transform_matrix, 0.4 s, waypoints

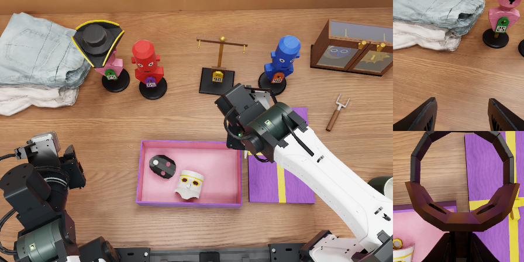R 276 -93 170, 32 -6 -95, -13 -99 2, 15. L 234 320 204, 81 15 -57, 19 -98 1, 42. Camera 34 33 899, 33 -1 -94, -2 -100 0
right matrix: 0.939 -0.131 0.319 0.276 -0.119 -0.991 -0.058 -0.093 0.324 0.016 -0.946 0.170; gripper: 0.015
left matrix: 0.554 0.191 0.810 0.234 0.112 -0.982 0.155 0.320 0.825 0.005 -0.565 0.204; gripper: 0.042

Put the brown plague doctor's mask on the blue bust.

right matrix: 0.909 -0.028 0.415 0.405 -0.031 -1.000 0.001 -0.178 0.415 -0.014 -0.910 0.247; gripper: 0.000
left matrix: 0.554 0.190 0.810 0.234 0.112 -0.982 0.154 0.320 0.825 0.006 -0.566 0.204
